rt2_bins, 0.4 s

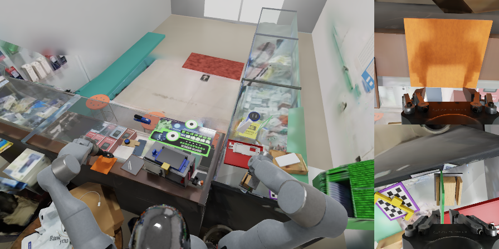R 385 -459 162, 31 -24 -92, 62 78 0, 17. L 672 427 14, 39 -14 -91, 34 94 1, 70. Camera -105 -49 1154, 67 -5 -74, -6 -100 1

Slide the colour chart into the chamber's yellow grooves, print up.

0 128 128 128 128 128 128 210 128 128 152 128 128 128 79
